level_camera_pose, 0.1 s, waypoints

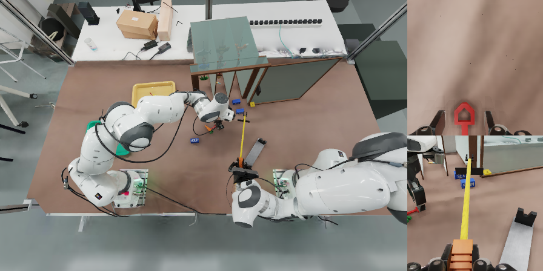R 197 890 144, 14 55 82, 98 1 -17, 22. L 78 1025 420, 0 100 0, 46 0 -89, 47. Camera 1051, -1 95 32, 100 2 0
R549722286514555582598501483022 L519756355500600500546500411047

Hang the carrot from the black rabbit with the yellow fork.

R549722286515555582598500482000 L520760355500600500545500411047
